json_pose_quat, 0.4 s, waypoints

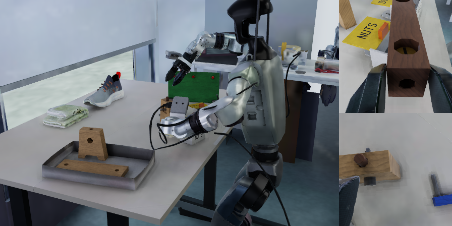R 365 -82 161, 39 50 -77, 76 -65 -3, 74. L 172 174 93, 15 -93 -33, -99 -16 1, 28. Camera -339 1240 549, 45 -83 -33, -88 -47 0
{"right": {"position": [0.365, -0.082, 0.161], "rotation": [0.156, -0.856, -0.390, -0.300], "gripper": 0.074}, "left": {"position": [0.172, 0.174, 0.093], "rotation": [0.381, 0.623, -0.524, 0.438], "gripper": 0.028}}

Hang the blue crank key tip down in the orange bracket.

{"right": {"position": [0.429, -0.100, 0.135], "rotation": [0.095, -0.907, -0.271, -0.309], "gripper": 0.060}, "left": {"gripper": 0.000}}
